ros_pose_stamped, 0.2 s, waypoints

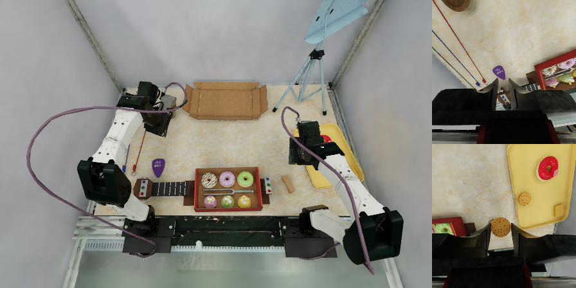R 243 -288 124, 51 -9 -86, -7 -100 7, 47. L 330 255 189, 34 -15 -93, -42 -91 0, 24. Camera -162 0 960, 50 4 -87, 1 -100 -4
right_pose: {position: {x: 0.2426, y: -0.2876, z: 0.1244}, orientation: {x: 0.963, y: -0.027, z: 0.265, w: 0.041}}
right_gripper: {position: 0.0469}
left_pose: {position: {x: 0.3296, y: 0.2554, z: 0.1886}, orientation: {x: 0.960, y: -0.209, z: 0.184, w: 0.040}}
left_gripper: {position: 0.0242}

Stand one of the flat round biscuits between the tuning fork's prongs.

right_pose: {position: {x: 0.2420, y: -0.2276, z: 0.1344}, orientation: {x: 0.974, y: -0.050, z: 0.216, w: 0.040}}
right_gripper: {position: 0.0362}
left_pose: {position: {x: 0.3296, y: 0.2555, z: 0.1886}, orientation: {x: 0.959, y: -0.213, z: 0.185, w: 0.038}}
left_gripper: {position: 0.0239}
